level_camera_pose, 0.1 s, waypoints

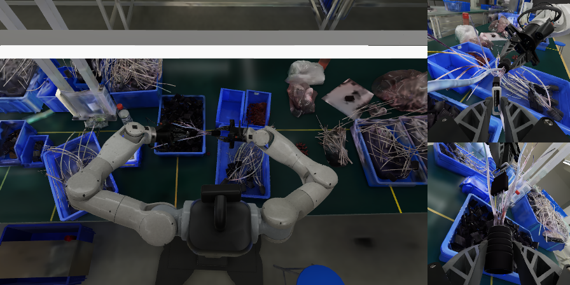R 37 1044 619, -89 36 27, -2 -62 78, 30. L -123 1001 584, 86 42 27, 35 -12 -93, 9. Camera 1283, 2 88 47, 100 -2 0
R509761405411536527498438578030 L469750396586542527535488407009

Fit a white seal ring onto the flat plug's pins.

R509761405410535527498438578000 L471751397586543527536487408000
